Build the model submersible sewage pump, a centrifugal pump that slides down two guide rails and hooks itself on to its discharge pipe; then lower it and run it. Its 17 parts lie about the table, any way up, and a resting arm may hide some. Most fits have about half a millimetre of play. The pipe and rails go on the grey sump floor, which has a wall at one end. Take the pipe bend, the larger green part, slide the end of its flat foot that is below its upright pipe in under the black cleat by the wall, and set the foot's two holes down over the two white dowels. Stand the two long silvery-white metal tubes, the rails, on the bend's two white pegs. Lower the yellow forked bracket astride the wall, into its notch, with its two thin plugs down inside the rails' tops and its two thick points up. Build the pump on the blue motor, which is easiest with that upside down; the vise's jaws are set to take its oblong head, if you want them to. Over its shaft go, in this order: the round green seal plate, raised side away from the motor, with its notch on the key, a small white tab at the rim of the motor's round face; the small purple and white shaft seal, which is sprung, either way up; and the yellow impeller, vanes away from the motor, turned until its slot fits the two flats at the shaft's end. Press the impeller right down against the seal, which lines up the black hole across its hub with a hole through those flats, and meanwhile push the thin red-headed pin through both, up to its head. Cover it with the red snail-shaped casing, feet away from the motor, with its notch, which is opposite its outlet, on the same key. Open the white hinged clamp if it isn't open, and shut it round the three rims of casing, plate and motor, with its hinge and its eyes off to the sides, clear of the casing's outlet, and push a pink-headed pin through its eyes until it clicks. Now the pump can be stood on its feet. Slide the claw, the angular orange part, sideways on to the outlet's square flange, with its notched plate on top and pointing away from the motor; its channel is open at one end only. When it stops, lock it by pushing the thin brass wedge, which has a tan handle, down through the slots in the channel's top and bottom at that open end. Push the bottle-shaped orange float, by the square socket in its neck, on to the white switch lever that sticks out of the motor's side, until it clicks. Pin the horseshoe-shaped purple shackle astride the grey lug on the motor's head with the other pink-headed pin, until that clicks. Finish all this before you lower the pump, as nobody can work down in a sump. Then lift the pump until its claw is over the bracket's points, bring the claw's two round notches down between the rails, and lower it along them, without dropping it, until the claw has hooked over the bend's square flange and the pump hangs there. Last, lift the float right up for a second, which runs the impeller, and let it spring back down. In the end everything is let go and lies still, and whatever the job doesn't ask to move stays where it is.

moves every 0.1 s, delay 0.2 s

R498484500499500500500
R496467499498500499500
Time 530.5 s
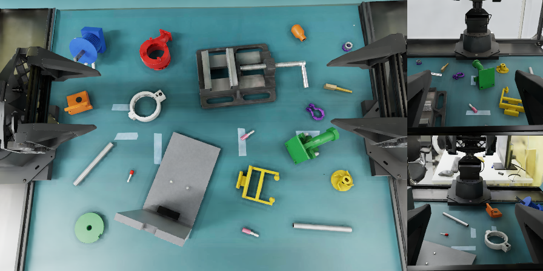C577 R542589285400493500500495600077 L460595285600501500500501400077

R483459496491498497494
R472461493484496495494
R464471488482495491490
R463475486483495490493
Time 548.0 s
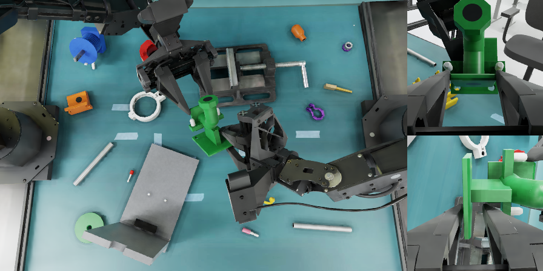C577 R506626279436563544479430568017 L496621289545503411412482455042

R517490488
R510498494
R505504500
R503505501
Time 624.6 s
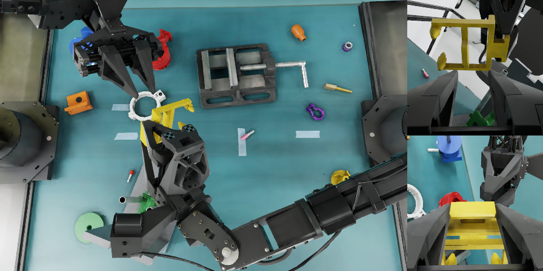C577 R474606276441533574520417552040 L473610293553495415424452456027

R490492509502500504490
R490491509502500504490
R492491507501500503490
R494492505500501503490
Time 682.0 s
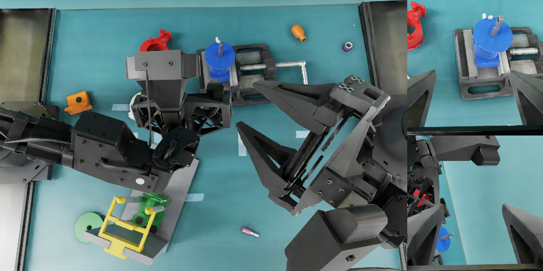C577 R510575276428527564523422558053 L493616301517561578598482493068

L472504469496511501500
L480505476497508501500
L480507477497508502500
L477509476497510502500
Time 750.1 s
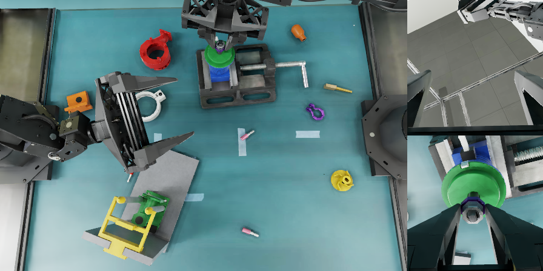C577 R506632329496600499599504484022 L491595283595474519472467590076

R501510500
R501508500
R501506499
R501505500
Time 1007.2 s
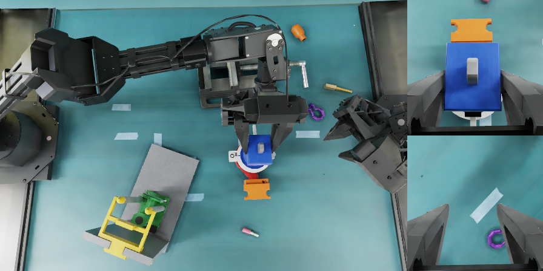C577 R565643277463593494433478571043 L524639272500571429400500500046

R509509528495523505500 L496507497
R509509528495523505495 L496507497
R509509529495524505500 L496507497
R509509528496524504500 L496507497
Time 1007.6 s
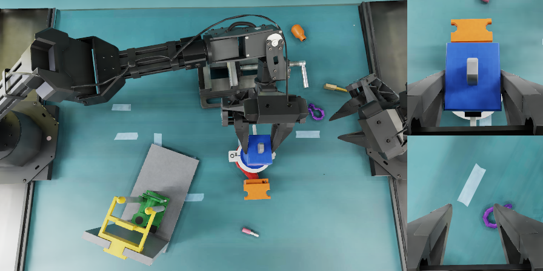C577 R568644287455589500457479588037 L524639272500571429400500500046

R509509528496524503500 L496507497
R509508527495524503500 L496507497
R509509528495524502500 L496507497
R509508529495524502500 L496507497
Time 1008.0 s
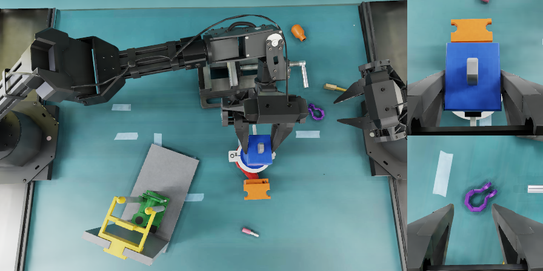C577 R570645297450586509484481597034 L524639272500571429400500500046

R510509528495524501500 L496507497
R511510529493524499500 L496507497
R511511530492524498500 L496507497
R510509531490523496500 L496507497
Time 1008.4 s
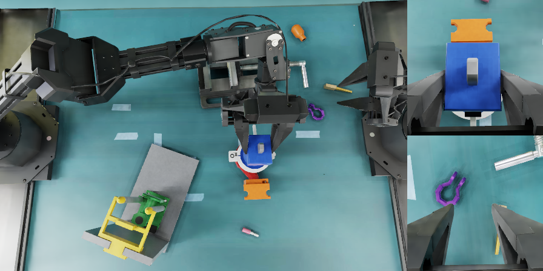C577 R573646308451585519512485598034 L524639272500571429400500500046

R507505533490522495500 L496507497
R505502530488517491500 L496507497
R503500527486512488500 L496507497
R499498517487503485500 L496507497
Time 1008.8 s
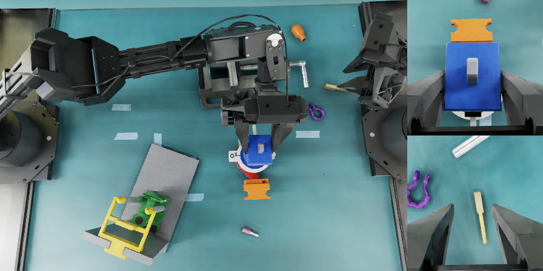C577 R576648317459589522535493593034 L524639272500571429400500500046

R497497509488496483500 L496507497
R494496500490491481500 L496507497
R493496496491488481500 L496507497
R493497494493487481500 L496507497
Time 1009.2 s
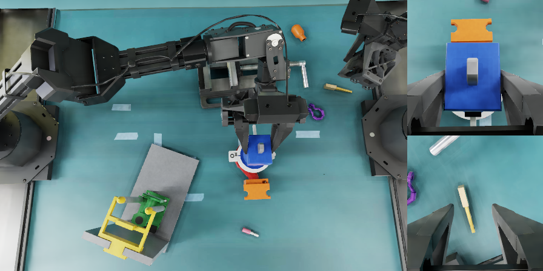C577 R577647323479597509540501592034 L524639272500571429400500500046

R494499495495487481500 L496507497
R495507495496488481500 L496507497
R495512496497489483500 L496507497
R497511497498493488500 L496507497
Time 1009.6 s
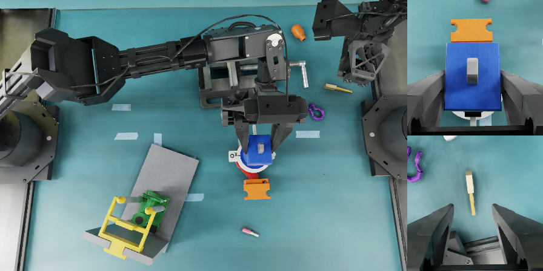C577 R575646321501600498526501597034 L524639272500571429400500500046

R499511499499497494500 L496507497
R500511501 L496507497
R500511501 L496507497
R501512500 L496507497
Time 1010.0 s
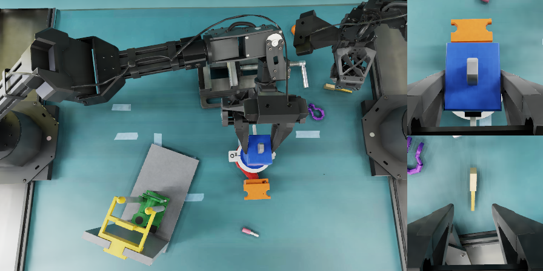C577 R574649320514599497518501598034 L524639272500571429400500500046

R503513498 L496507497
R504513498 L496507497
R504512498 L496507497
R503509498 L496507497
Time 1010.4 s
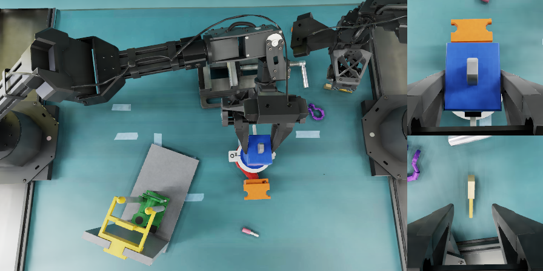C577 R573652321513599497517501598034 L524639272500571429400500500046

R503506498 L496507497
R504505498 L496507497
R504505498 L496507497
R504505498 L496507497
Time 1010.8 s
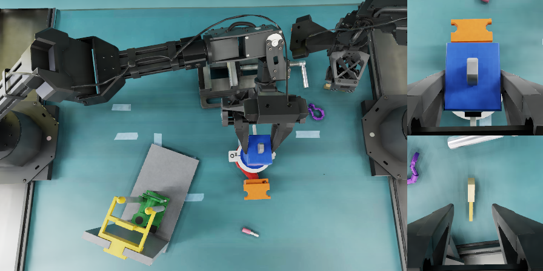C577 R573653321513599497517501598034 L524639272500571429400500500046

R502504498 L496507497
R501502499 L496507497
L496507497
L496507497
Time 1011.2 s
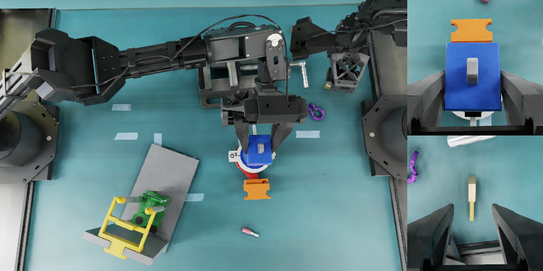C577 R574654321514599497518501598034 L524639272500571429400500500046

L496507497
L496507497
L496507497
L496507497
R500509500500500499500 L496507497
R501517500500501498500 L496507497
R501520499 L496507497
R501517500500501499500 L496507497
R501514500 L496507497
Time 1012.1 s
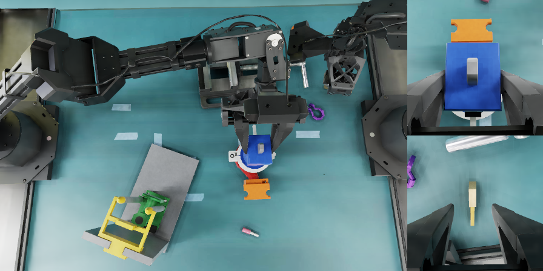C577 R574658320516599496519501598034 L524639272500571429400500500046

R502512500 L496507497
R501510500 L496507497
R501507500500501500500 L496507497
R501507500 L496507497
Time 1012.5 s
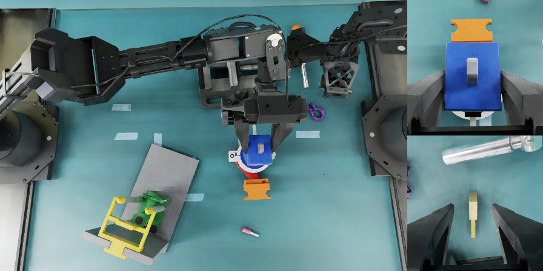C577 R574663320516599496519501598034 L524639272500571429400500500046

R501508500 L496507497
R502508500 L496507497
R502505500 L496507497
R501502500 L496507497
